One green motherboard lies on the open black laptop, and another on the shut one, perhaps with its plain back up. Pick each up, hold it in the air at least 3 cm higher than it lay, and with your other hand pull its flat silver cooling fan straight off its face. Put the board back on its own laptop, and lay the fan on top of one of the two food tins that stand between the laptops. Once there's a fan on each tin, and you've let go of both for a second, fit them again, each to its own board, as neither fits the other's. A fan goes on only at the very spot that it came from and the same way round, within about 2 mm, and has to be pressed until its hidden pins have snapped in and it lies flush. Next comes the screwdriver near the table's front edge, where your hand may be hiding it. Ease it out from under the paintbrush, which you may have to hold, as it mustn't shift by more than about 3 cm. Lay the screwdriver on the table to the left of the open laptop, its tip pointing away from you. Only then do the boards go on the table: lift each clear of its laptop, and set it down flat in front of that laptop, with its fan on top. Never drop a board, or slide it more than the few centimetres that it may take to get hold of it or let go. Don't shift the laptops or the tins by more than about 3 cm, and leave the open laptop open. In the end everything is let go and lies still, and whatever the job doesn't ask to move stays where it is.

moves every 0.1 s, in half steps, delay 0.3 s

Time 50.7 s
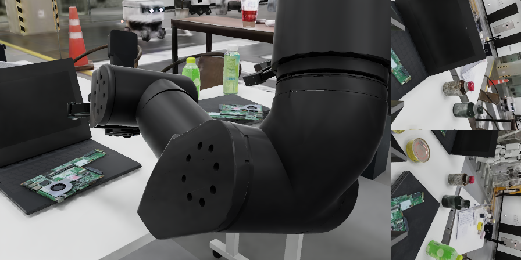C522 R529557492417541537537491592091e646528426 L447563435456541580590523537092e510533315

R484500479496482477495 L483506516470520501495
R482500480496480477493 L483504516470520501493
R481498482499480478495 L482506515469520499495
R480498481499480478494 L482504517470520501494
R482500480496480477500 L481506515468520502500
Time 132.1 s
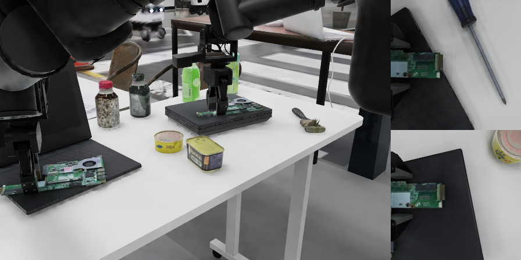C522 R513588512500600500463500593052e579497479 L415597419500600501471500596052e465505359

R501500502502500499476 L500500500500500500477
R502500504502500499484 L500502500500500500485
R501500502500500500484 L500500500500500500485
R501500502500500500484 L500500500500500500485
hold
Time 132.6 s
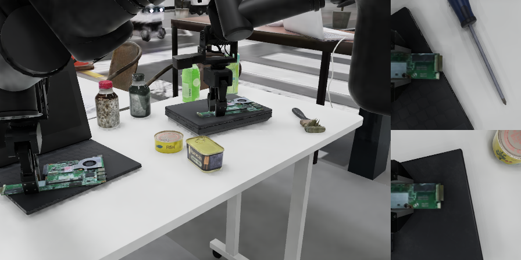C522 R513589512500600500463500593036e579497479 L415596419500600500471500596036e465505360

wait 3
R500486500 L500486500
R500470500 L500472500
R496446502 L498446501
R496428500 L499428503
R496450500 L497450503
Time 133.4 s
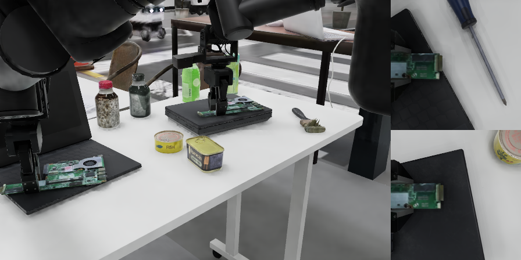C522 R513587512500600500463500593036e579497480 L416595419500600499471500596036e464505358

R496480500 L498482505
hold
hold
L499496503
L499496503
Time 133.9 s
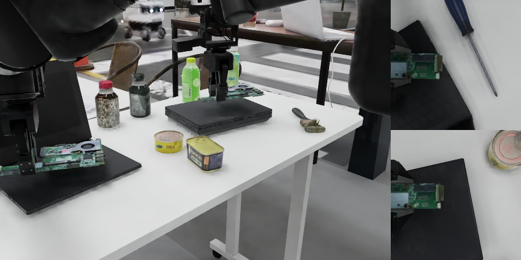C522 R513577512500600500463500593036e582492483 L415585419500600500471500596036e462503351

L499496503
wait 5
R515500480500496500490 L526500484500492500490
R529502458500494500490 L551502468500482500490
R538504448498492501490 L568508456499480498490
R525504464 L548508469499488498490
R524502467500496500490 L546504470500488500490
R530500455500494500490 L553502462498480501490
R536502444498492501490 L568506456497478499490
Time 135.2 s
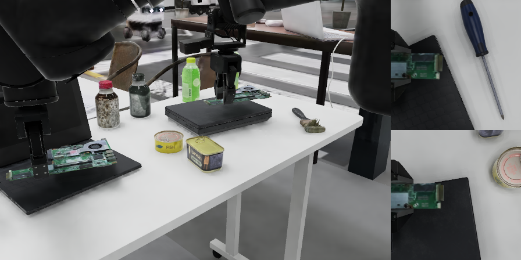C522 R518577505500600500459500591036e589493485 L424585414500600500461500592036e463506340

R525504464 L546506470499488498490e501492464
R525504464500494500490 L543504469500488500490e498488466
R531502457500492500490 L549500462499482503490
R538502448498492501490 L569504458497480499490
R526502466 L548506469497488499490
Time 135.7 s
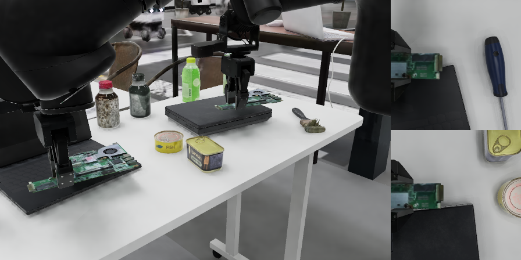C522 R525577495500600500455500589036e597494486 L436585406500600500447500585036e465507329

R525506464498494501490 L542510472500488500490
R530510455500494500490 L550514464500480500490
R537514446500492500490 L565520455497478499490
R524510465 L542512472500488500490e504498485
R515528480 L520536486e504504498
